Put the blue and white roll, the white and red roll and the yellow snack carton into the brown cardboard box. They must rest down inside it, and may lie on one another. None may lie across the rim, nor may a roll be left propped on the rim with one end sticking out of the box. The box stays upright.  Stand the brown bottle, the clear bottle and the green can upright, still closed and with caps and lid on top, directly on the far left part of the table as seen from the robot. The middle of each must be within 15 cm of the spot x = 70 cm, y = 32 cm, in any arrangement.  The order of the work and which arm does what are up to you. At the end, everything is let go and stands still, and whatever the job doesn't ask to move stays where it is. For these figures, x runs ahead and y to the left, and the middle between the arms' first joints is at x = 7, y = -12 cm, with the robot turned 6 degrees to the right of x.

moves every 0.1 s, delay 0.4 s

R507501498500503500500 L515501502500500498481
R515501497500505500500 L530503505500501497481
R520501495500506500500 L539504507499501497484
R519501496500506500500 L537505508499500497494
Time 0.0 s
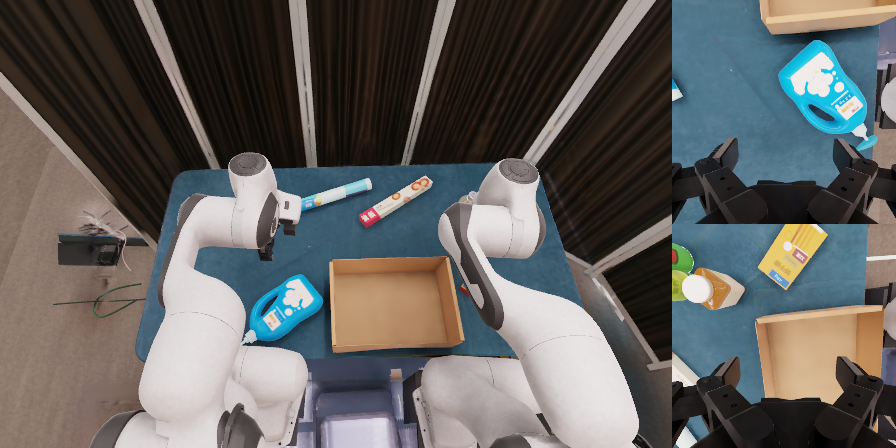C562 R578728348500600500493499400085e570644230 L453731354498600498493498400085e445644238

R517501496500506499500 L535503508499500496500
R518502496500505499500 L535503507500500496500
R518502496500505500500 L536503506500500496500
R518502496501506500500 L536504507500501496500
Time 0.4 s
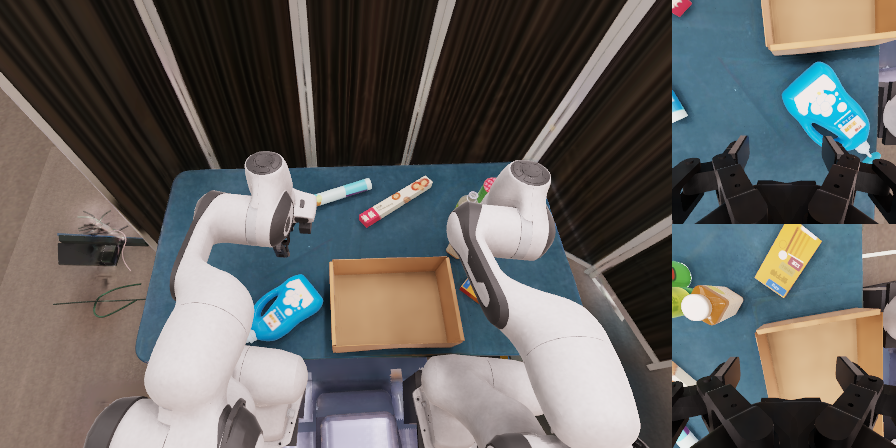C562 R584728347499600499485499401085e569644229 L465732356502600498492498400066e445642241

R518501496501506499500 L536504507499501496500
R518501496500506499500 L537504507499500497500
R518502495500506500500 L537504507499500497500
R518502496500506500500 L536503506500500496500
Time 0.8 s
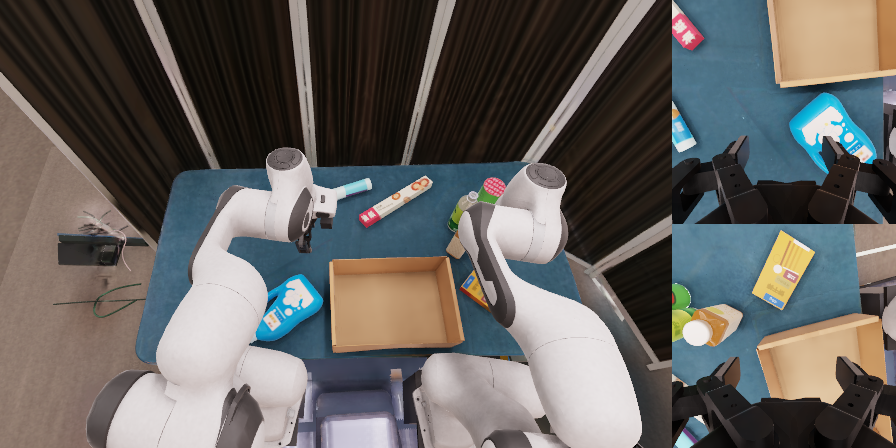C562 R591729345499600499477499403085e568645229 L479733358508600498491498400066e445640247

R518502497500506500500 L536503507499500496500
R518502497500506500500 L535504507499501496500
R519501497500506500500 L537504507499501497500
R518501497500505499500 L537504507500500496500
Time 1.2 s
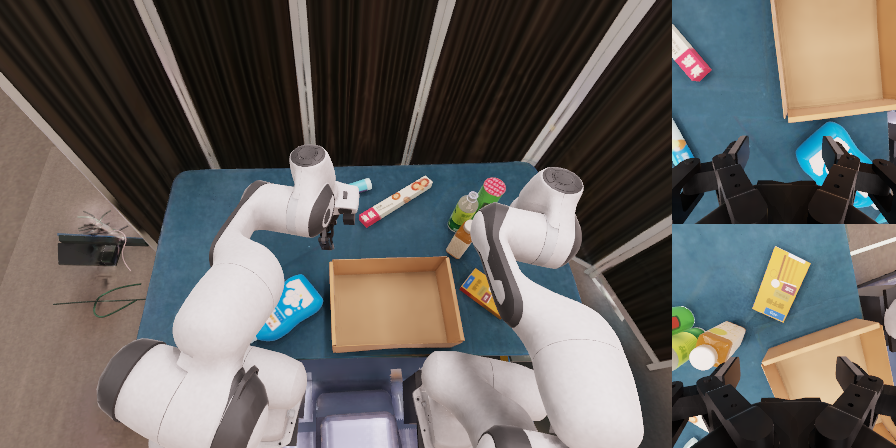C562 R599729343499600500467500406085e566645230 L496735362513599497490498400066e447638256

R517501498499505499500 L536503506500500496500
R517501498499506500500 L536504507499500496500
R512500499500504500500 L536504507499501497500
R505500499 L537504508499501497500
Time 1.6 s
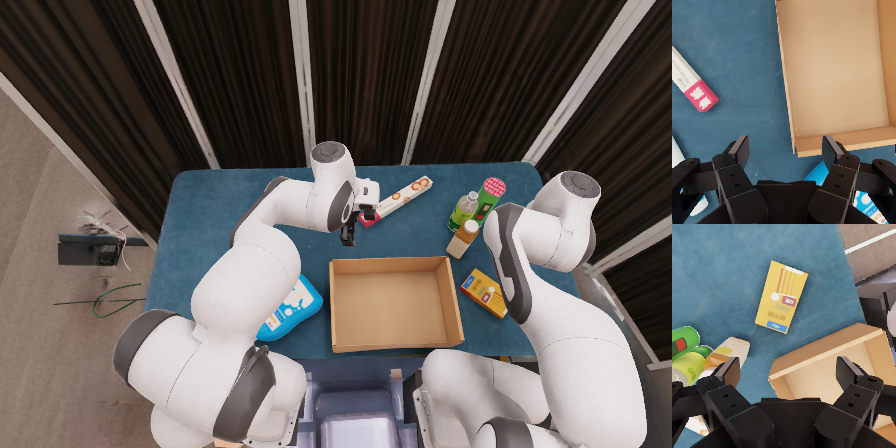C562 R606730342499600501460500408085e566644231 L509736364518598496489498401066e449636264

L537503506500500496500
L536504506500500496500
L536504506499500496500
L537504507499501496500
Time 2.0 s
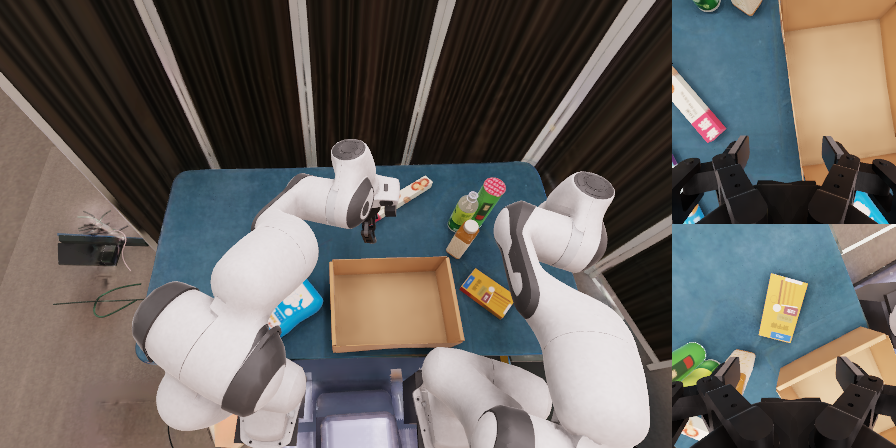C562 R611730341500600500454500411085e565643233 L525737368523597495488498401066e453636273

L537503508499501496500
L536504507500500497500
L536504506499500497500
L537504507500501496500
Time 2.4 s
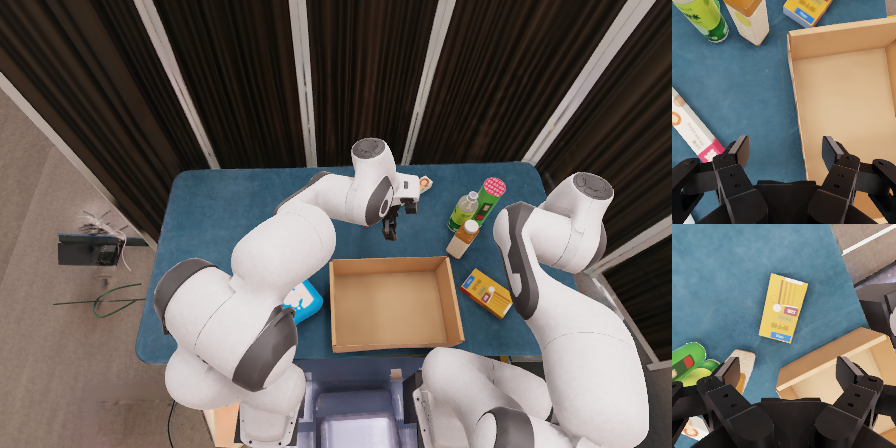C562 R611730341500600500455500411085e565643232 L540739370529596495487499401066e458637282

L537504507499501496500
L537504507499500496500
L536504506499500497500
L536503507500500497500
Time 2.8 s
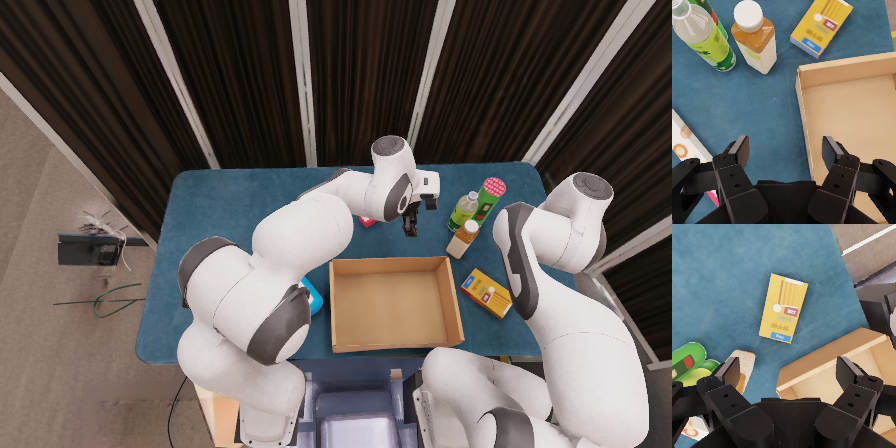C562 R611730341500600500455500411085e565643232 L554740373533594494486499401066e463640291

L536503506500501497500
L537504507500501496500
L536505507499500496500
L536505507499500497500
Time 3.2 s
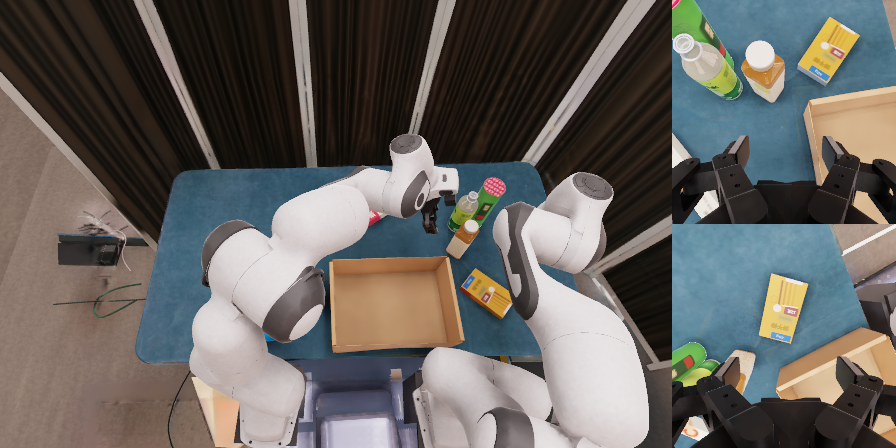C562 R611730341500600500455500411085e565643232 L567742376538592494486499401066e467643298

L533506506500501497500
L528507506
L520509505500500498500
L511504503
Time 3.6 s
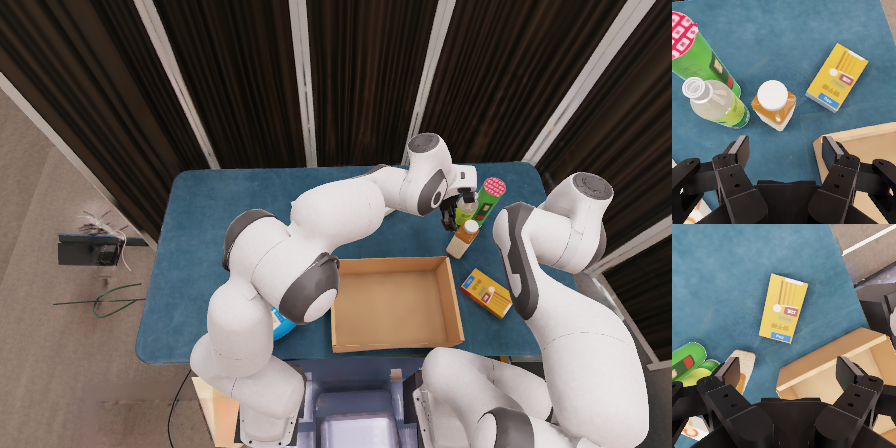C562 R611730341500600500455500411085e565643232 L583743379543590493485499401066e474649307

L506506501
L503509500
L505513500
L505511501
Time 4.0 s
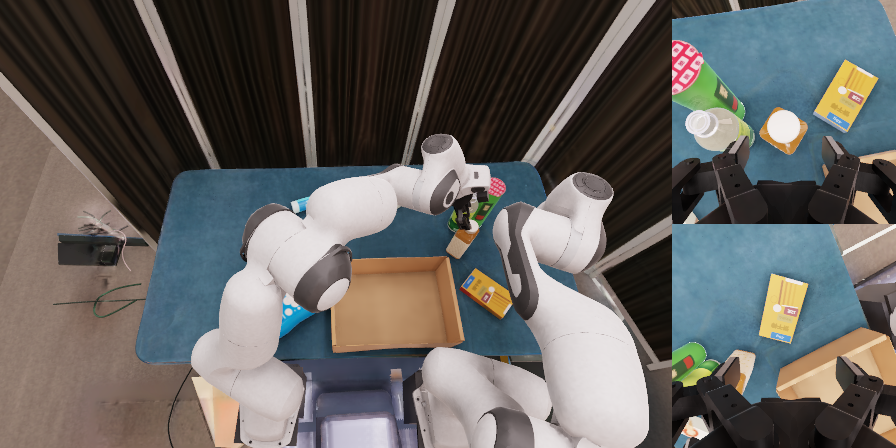C562 R611730341500600500455500411085e565643232 L592746381545589493484500401066e478653312

L504507501
L503506502500500499500
L503508502
L503508501
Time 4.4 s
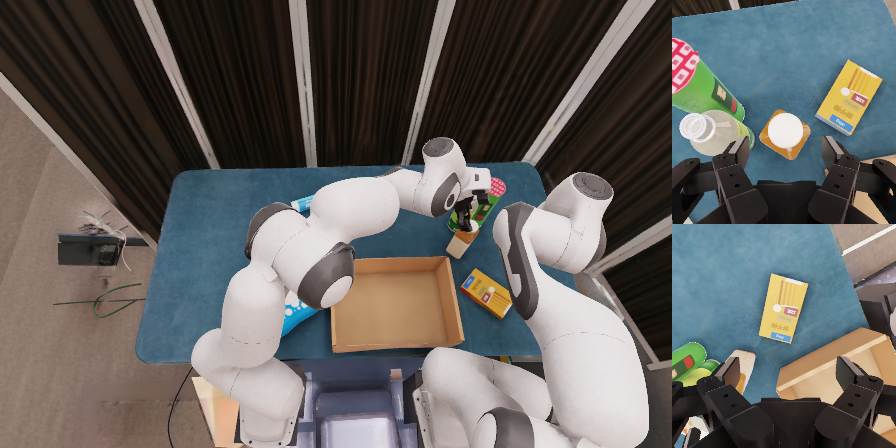C562 R611730341500600500455500411085e565643232 L593750381545589493484500401066e480655313

L502504500
L502501500
hold
L501502499
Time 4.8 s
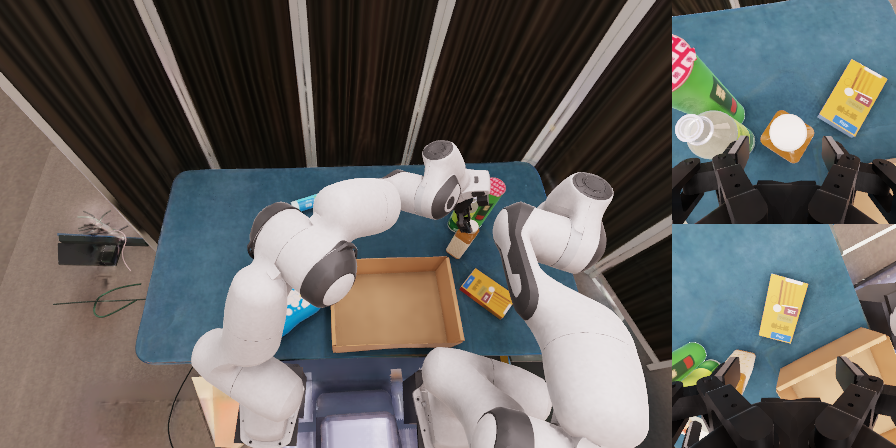C562 R611730341500600500455500411085e565643232 L594753381546589493484500401066e481656314

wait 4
L505508499
L509515497
L510518497
L508515499
L504507501
L502504501
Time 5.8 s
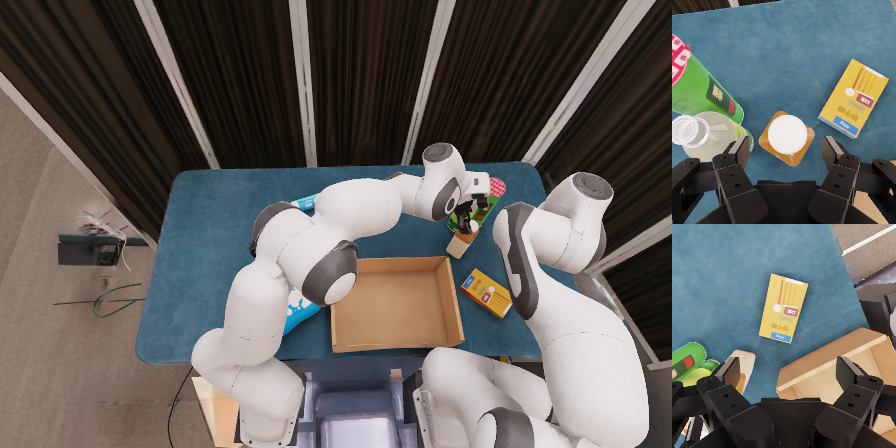C562 R611730341500600500455500411085e565643232 L596756380546588492484500401066e482658316

L501502500500500500460
L500501501500500500460
L500500501500500500460
L500500501500500500460
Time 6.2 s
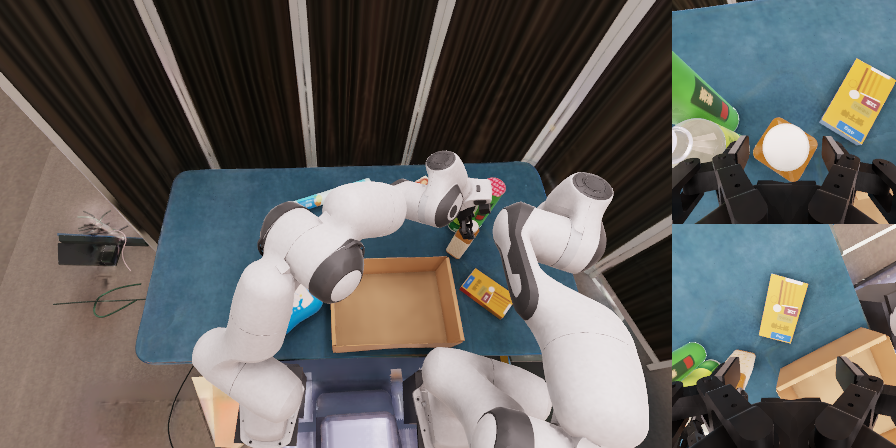C562 R611730341500600500455500411085e565643232 L598760380547588492484500401066e484660317

L500500500500500500460
L500500500500500501462
L500500500500500501462
L500500500500500500462
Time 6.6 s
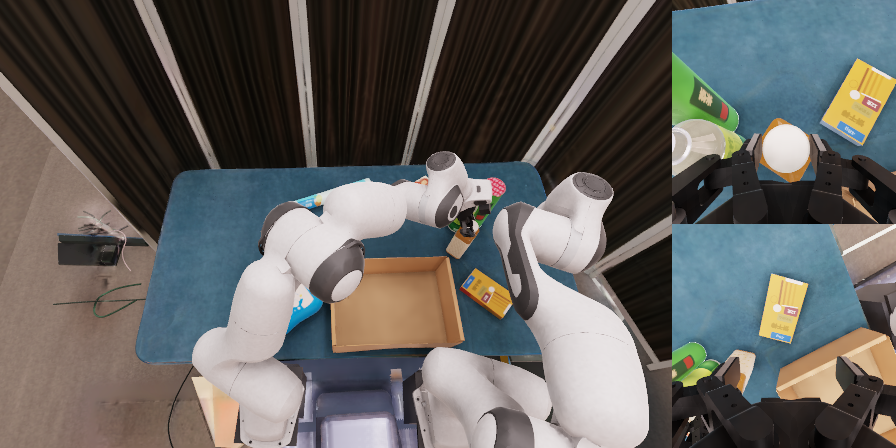C562 R611730341500600500455500411085e565643232 L598760380547588492484500401041e484661317

hold
hold
hold
hold
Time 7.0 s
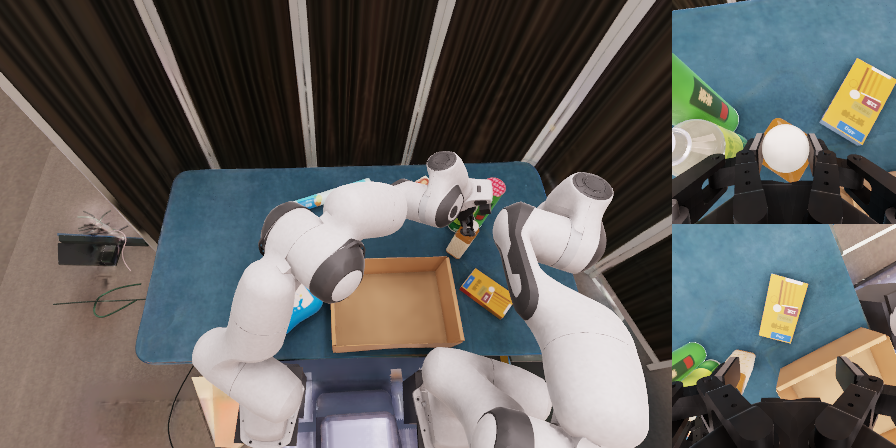C562 R611730341500600500455500411085e565643232 L598760380546588492484500401038e484661317

L500476500
L500451500
L500455500
L498480499
L499508500
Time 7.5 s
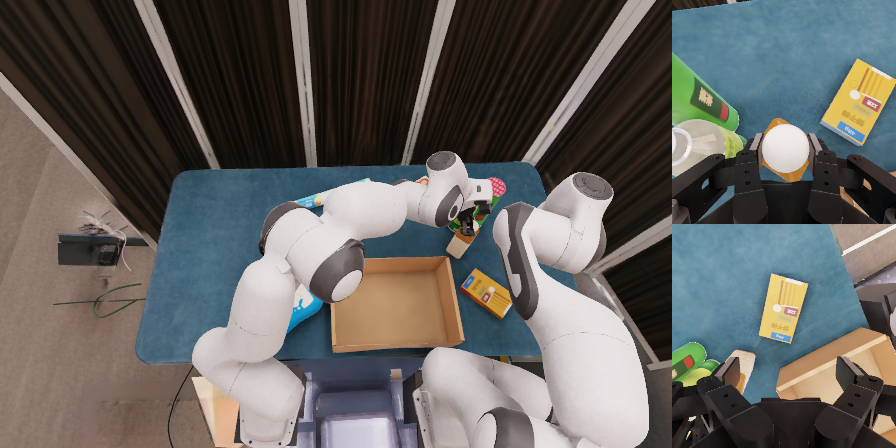C562 R611730341500600500455500411085e565643232 L598760380547588493484500401038e484659316

L502506502
L502492501
L501491499
hold
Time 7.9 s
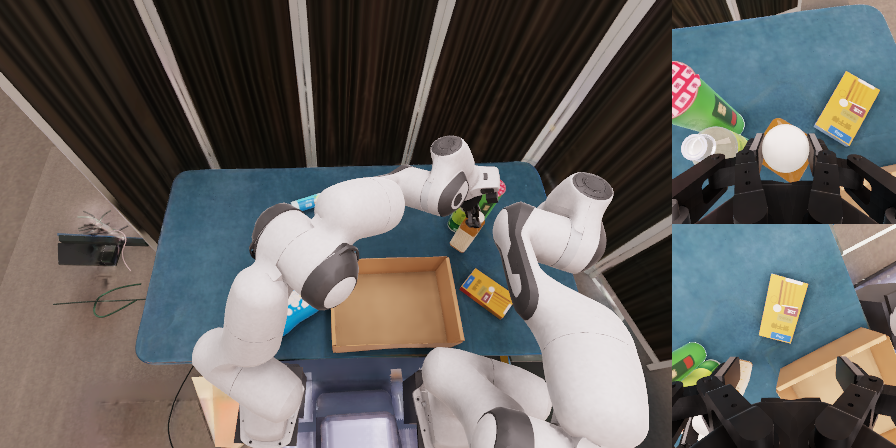C562 R611730341500600500455500411085e565643232 L598748380546588492484499401038e481656313

L500503501
hold
hold
hold
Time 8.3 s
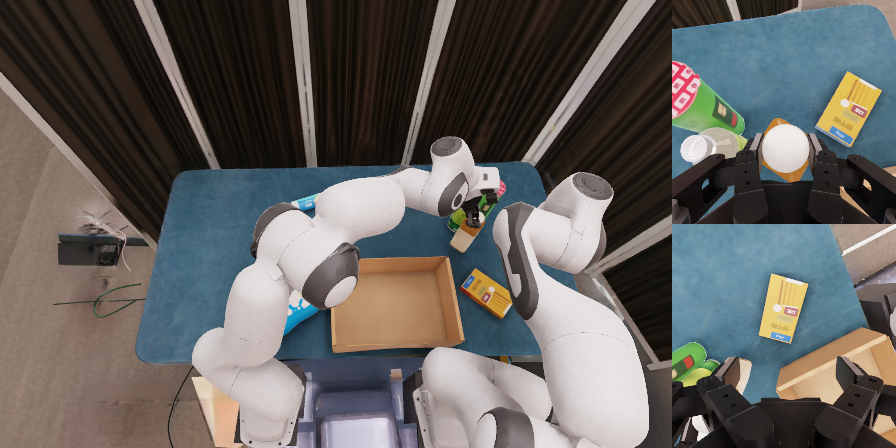C562 R611730341500600500455500411085e565643232 L598748380546588492484500401038e482656314

hold
hold
hold
L486499505
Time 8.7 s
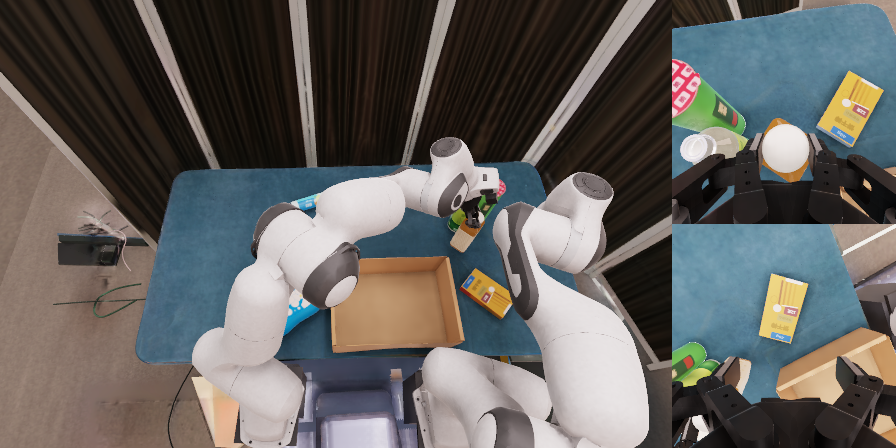C562 R611730341500600500455500411085e565643232 L598748380547588493484500401038e481656314

L472498510500499500490
L461497513499498500490
L462497510
L468497507500499500490
L468498509500498500490
L466497510
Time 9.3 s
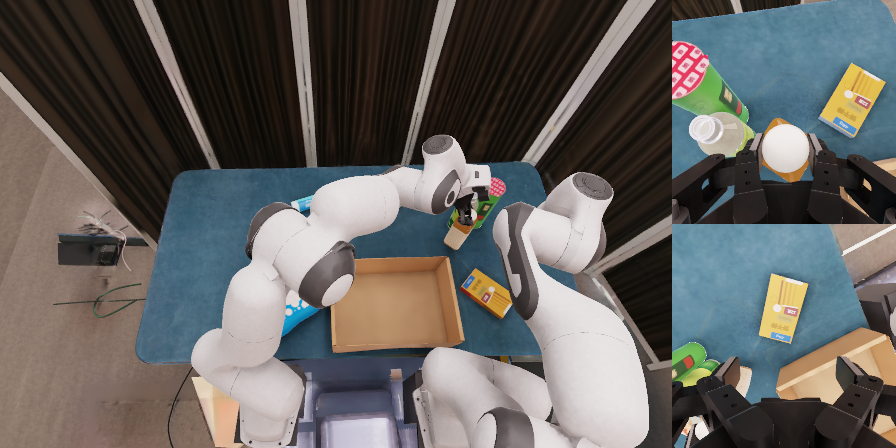C562 R611730341500600500455500411085e565643232 L589748384546588493486500401038e478654313

L465497511500499499490
L466498510500498499490
L466498509
L466498509500499500490
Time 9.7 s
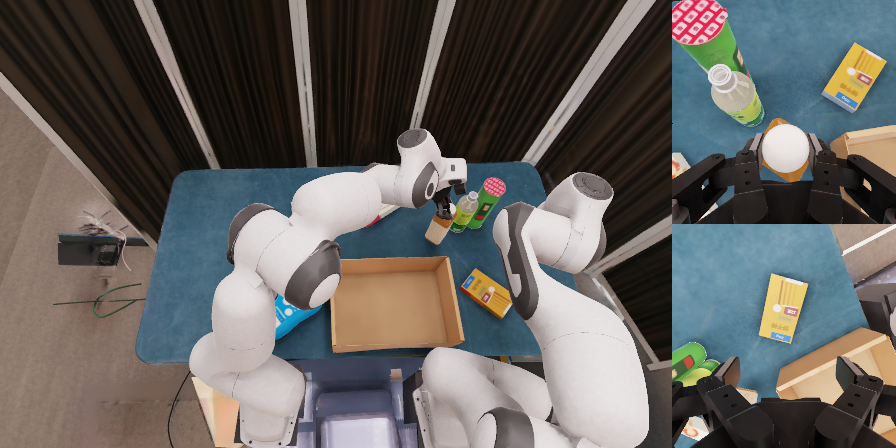C562 R611730341500600500455500411085e565643232 L577747388546589494488500401038e473650311

L466497510499498500490
L466497511
L466497509
L467498509500499500490
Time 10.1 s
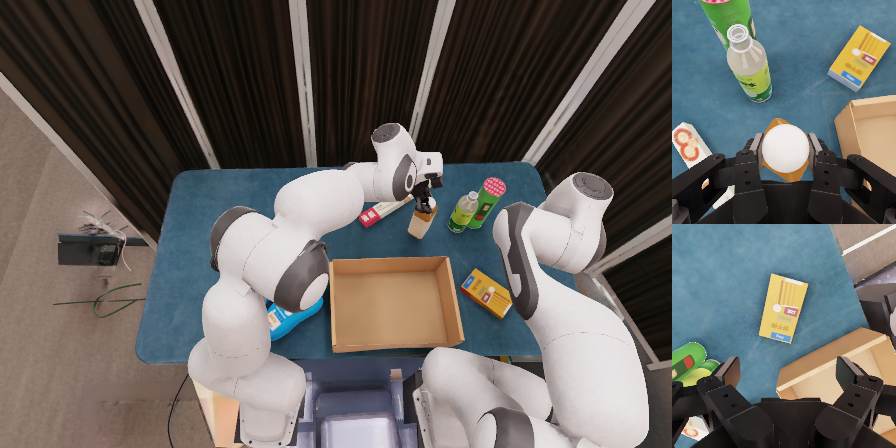C562 R611730341500600500455500411085e565643232 L561746393547588495490500400038e467647308

L466497510500498500490
L467497510
L466498510500498499490
L466498510
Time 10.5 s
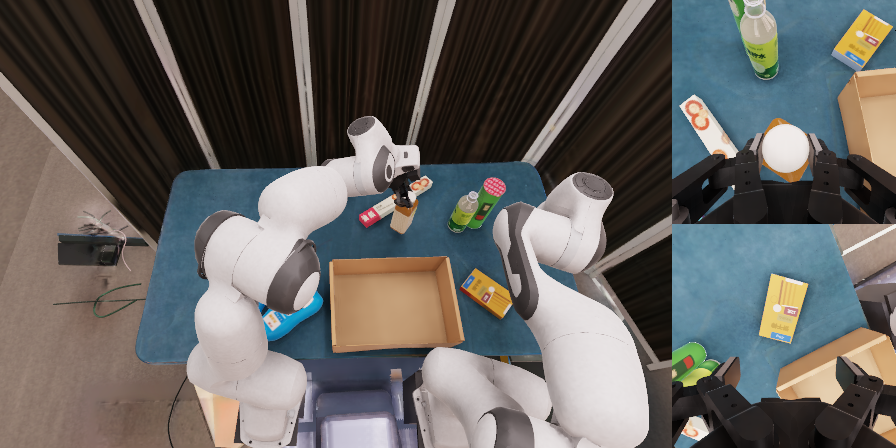C562 R611730341500600500455500411085e565643232 L547745398546588496492499400038e463645306

L466498509
L467497509500499500490
L467497510500498500490
L467498510
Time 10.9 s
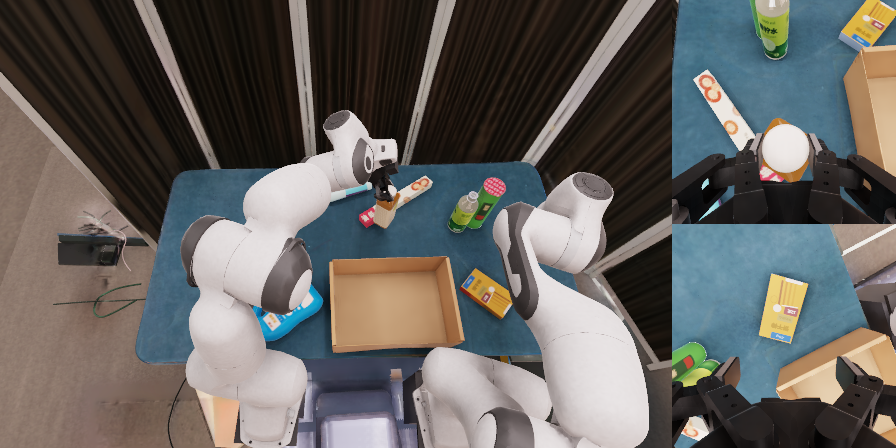C562 R611730341500600500455500411085e565643232 L532744403547588498495500400038e459643304

L467498509500498499490
L467497510
L467497510500499500490
L467497510499499500490
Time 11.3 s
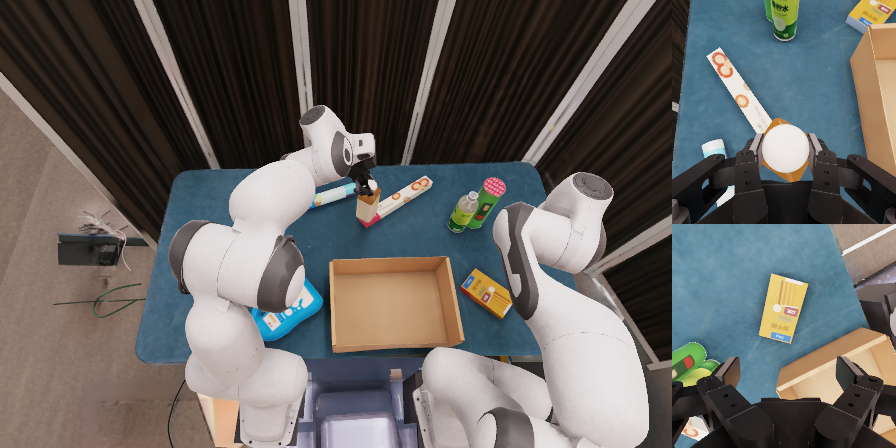C562 R611730341500600500455500411085e565643232 L520744406546589498497500400038e456643303

L467497511500498500490
L467498511
L468499511500499500490
L468499511
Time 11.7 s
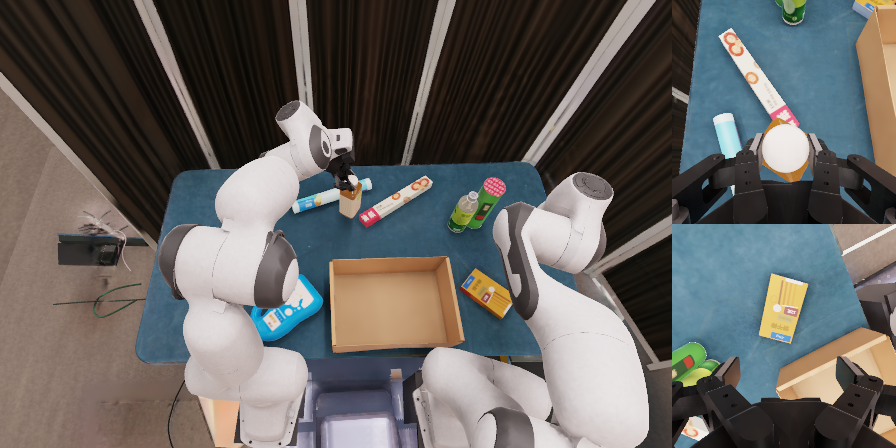C562 R611730341500600500455500411085e565643232 L506743411547588500499500400038e453642303

L467499512499499500490
L467499512499498500490
L467499512
L468499512500499500490
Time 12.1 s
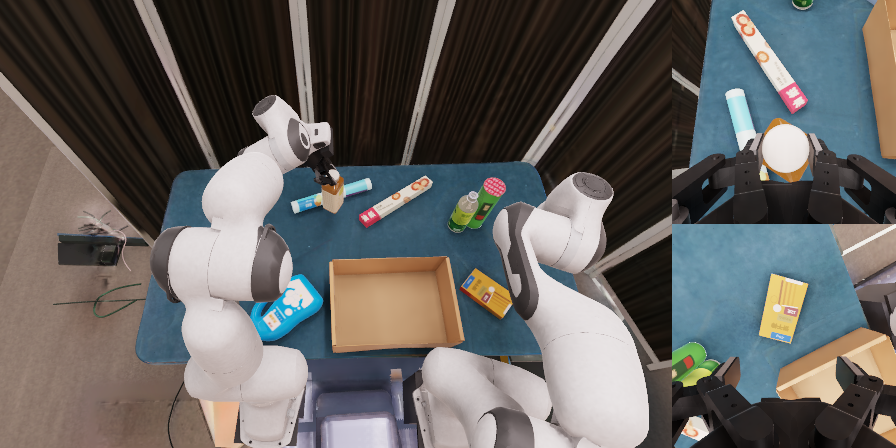C562 R611730341500600500455500411085e565643232 L492742415547588501502500400038e450643304

L468500511500499499490
L467500512500498499490
L467500511
L468500512500499500490
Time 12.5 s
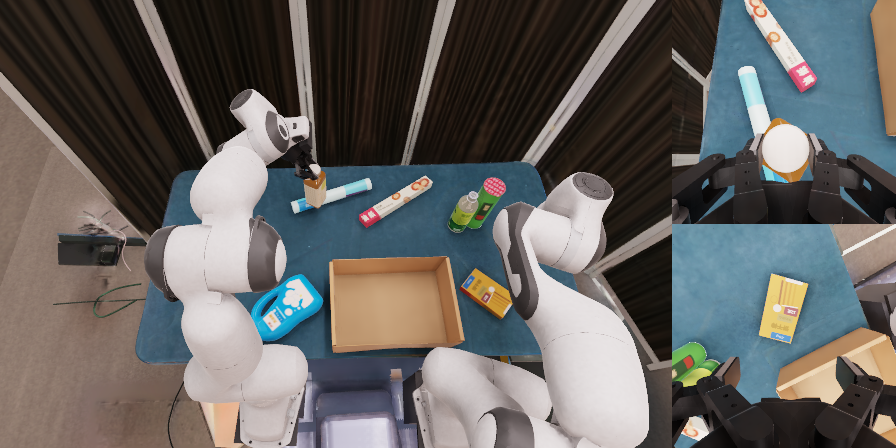C562 R611730341500600500455500411085e565643232 L478741420546589502504500400038e447644307

L468501512
L468502512500498500490
L468503511
L468503511
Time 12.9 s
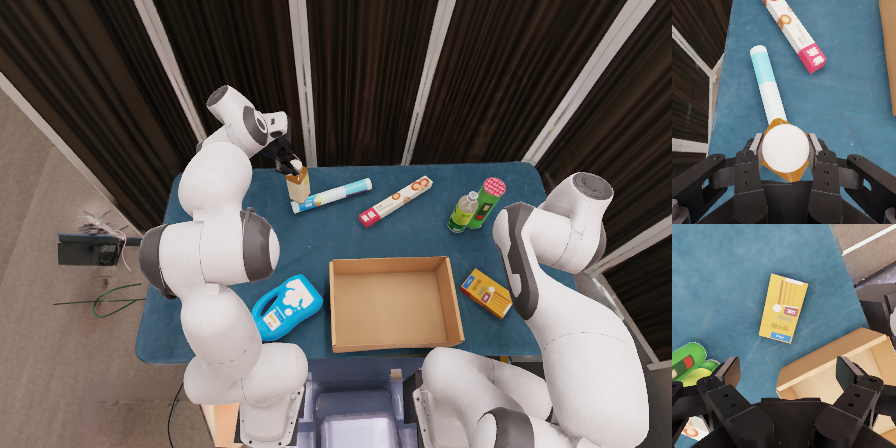C562 R611730341500600500455500411085e565643232 L463741425547588503507500400038e444646310

L468503512499499499490
L467503513
L467505512500499500490
L468505512500498500490
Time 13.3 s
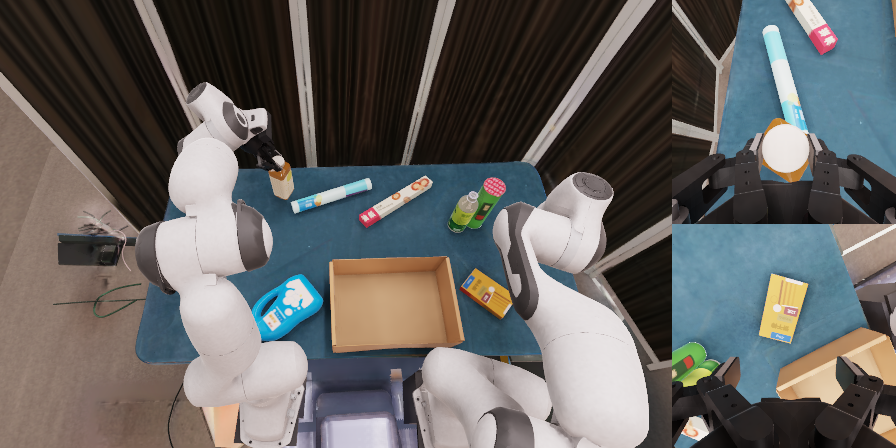C562 R611730341500600500455500411085e565643232 L450742429546589504509500400038e440648315

L469505512
L467504512
L467505512499499499490
L468505512499498500490
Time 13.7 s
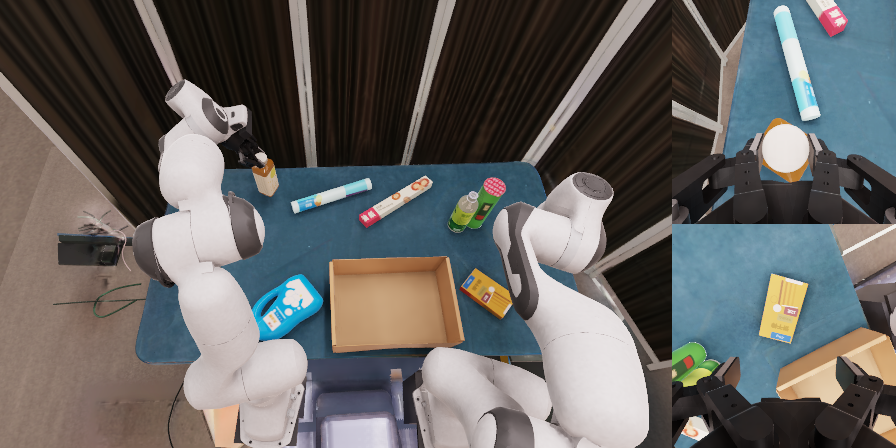C562 R611730341500600500455500411085e565643232 L434745435546589505512500401038e435653321

L469506512
L468506512500499500490
L469507511
L481505507
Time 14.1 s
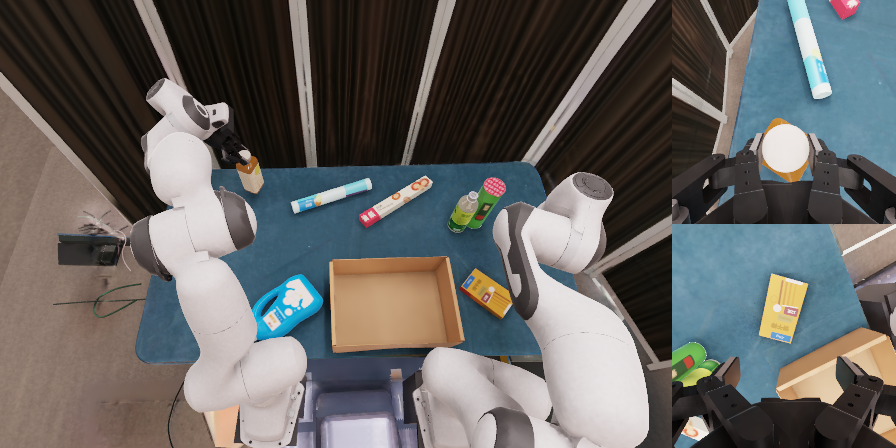C562 R611730341500600500455500411085e565643232 L421747439546588506513499401038e431659326

L489509504500499499490
L493512503
L489515504
L490512504
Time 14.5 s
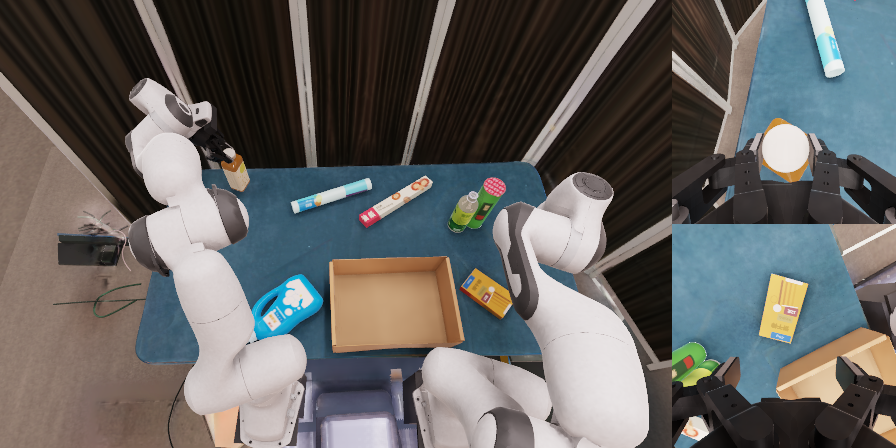C562 R611730341500600500455500411085e565643232 L407750443546589506515499401038e425666331

L496508503
L500506501
L501507500
L500508500
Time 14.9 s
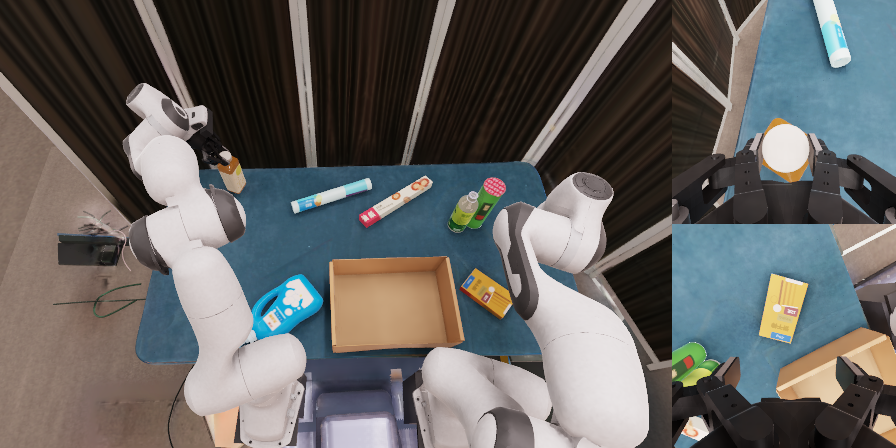C562 R611730341500600500455500411085e565643232 L404755444546589507516499401038e423669333

L500508500
L500506500
L500505501
L501504500
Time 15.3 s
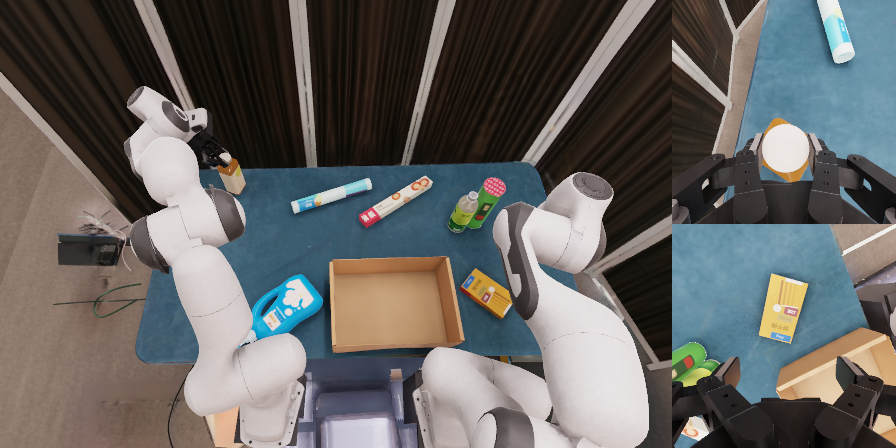C562 R611730341500600500455500411085e565643232 L404758444546589506516499401038e423671334

L501502500500499500522
L501502500500499500522
L501502500500500500522
L500502499500500499515
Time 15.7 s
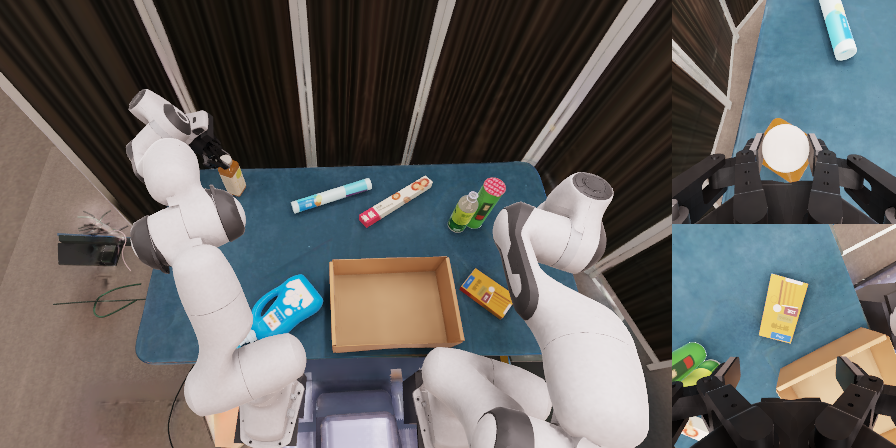C562 R611730341500600500455500411085e565643232 L404760444546589507516499401038e422672335

L499502499500500499506
L500502499
hold
hold
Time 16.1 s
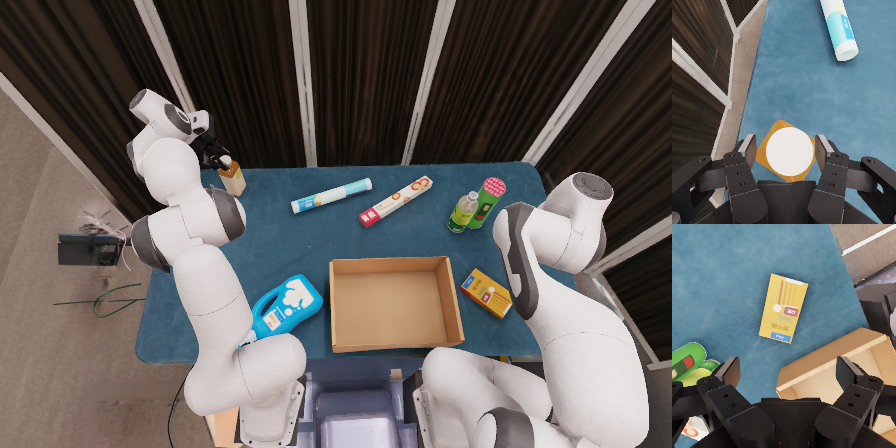C562 R611730341500600500455500411085e565643232 L404760445546589507516499401056e423672335

hold
hold
hold
hold
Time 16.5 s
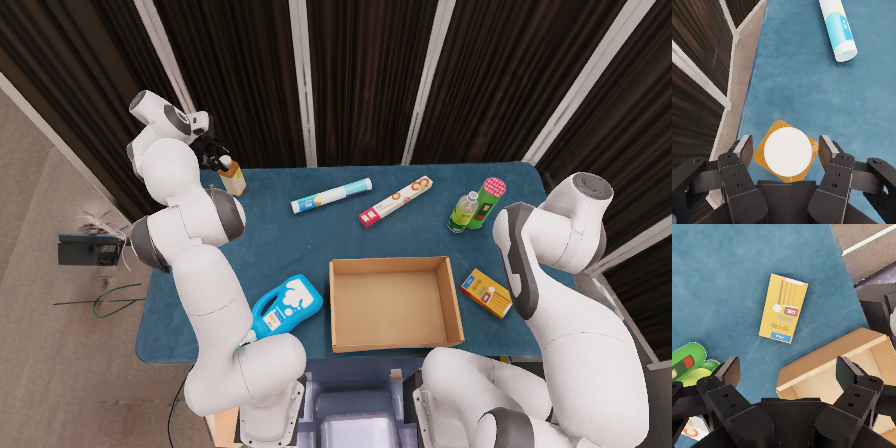C562 R611730341500600500455500411085e565643232 L404760445547588507516499401060e422672335

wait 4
L503486499500500500508
L507473499500500500508
L521474496499499503506
L530488494498498506500
L537506494498498507500
L535510495499498506500
L530508493499498505500
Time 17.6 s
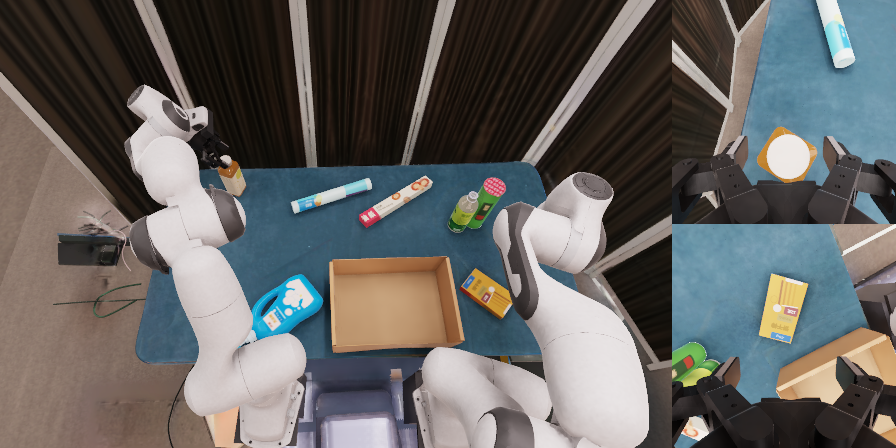C562 R611730341500600500455500411085e565643232 L406754445546588507517499401068e424669333

L531507493499498505500
L533507494499498506500
L533508495499498506500
L533508494499498505500
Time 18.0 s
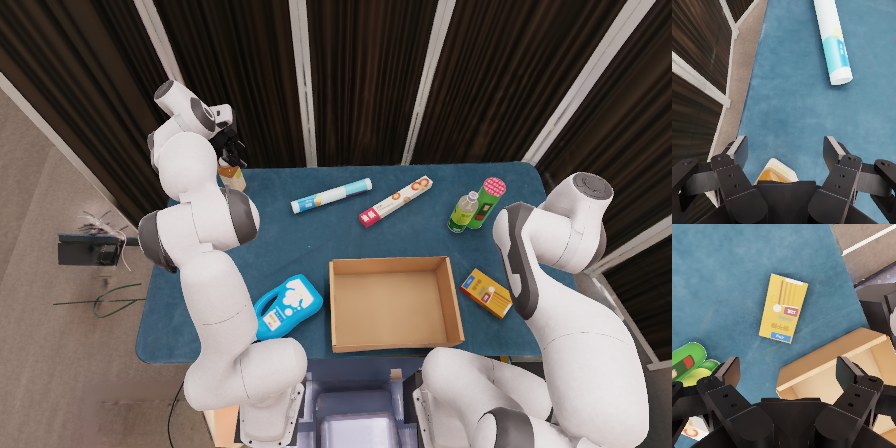C562 R611730341500600500455500411085e565643232 L421755444539592506519499402068e432663330

L532507493499498505500
L532507494499498506500
L533507494499498506500
L533508495499498505500
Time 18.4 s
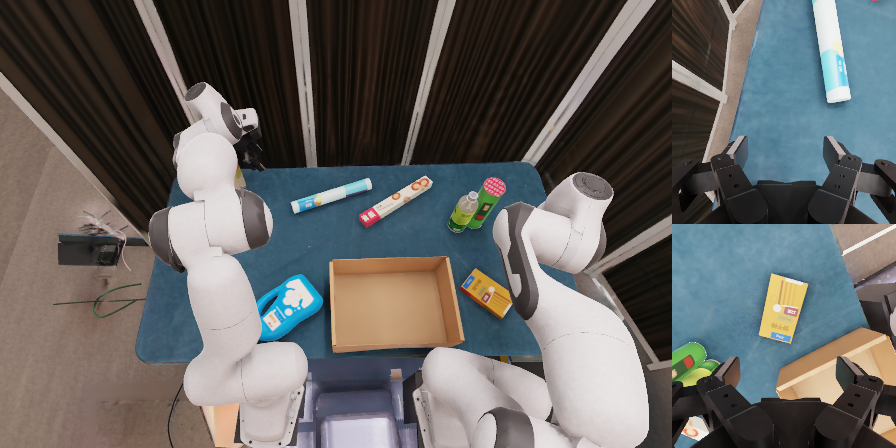C562 R611730341500600500455500411085e565643232 L437758442532595506522498402068e440659328

L531508494499498505500
L531507494499498506500
L532506494499498506500
L533507495499498506500
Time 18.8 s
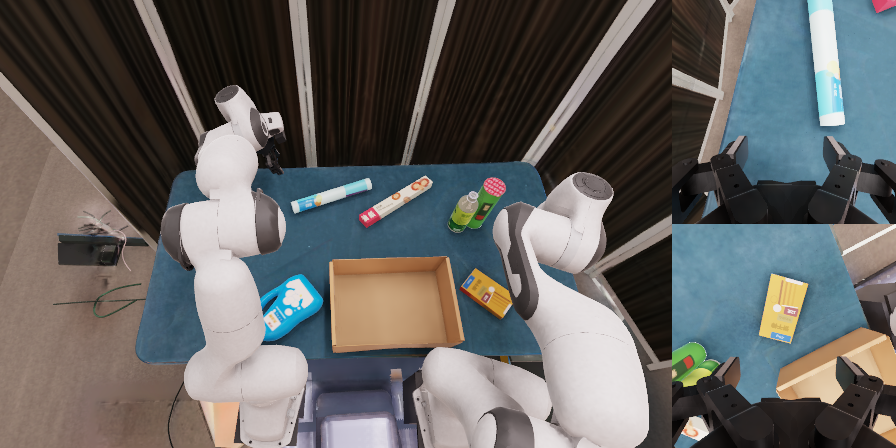C562 R611730341500600500455500411085e565643232 L450761441525597505524498403068e446657327

L531507495499498505500
L531508496499498505500
L532508496499498506500
L532508497499498506500
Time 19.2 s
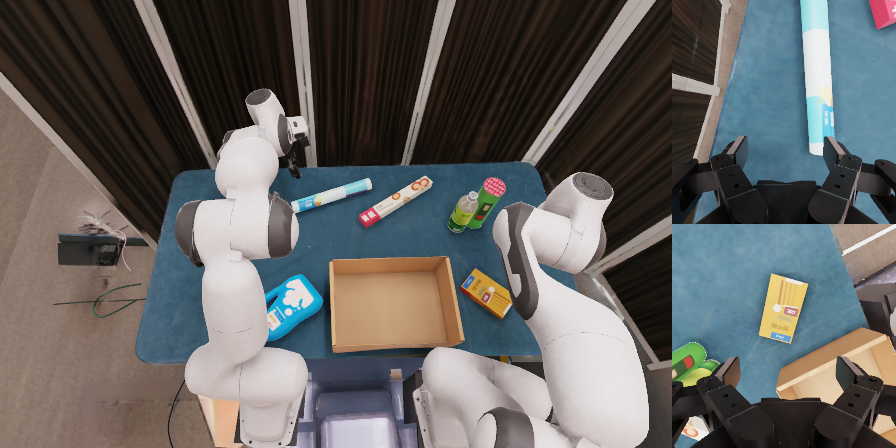C562 R611730341500600500455500411085e565643232 L466765439517598504527499404068e452657327

L533508497499498506500
L531508497499498505500
L530509497498498505500
L527509497499498505500
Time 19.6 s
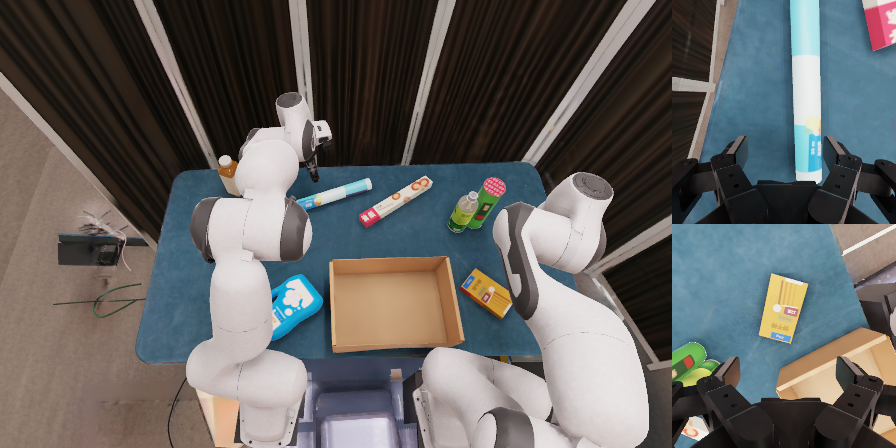C562 R611730341500600500455500411085e565643232 L480768437510599502530499405068e459659327

L517506499499499504500
L510509499
L506510500499499502500
L507513500
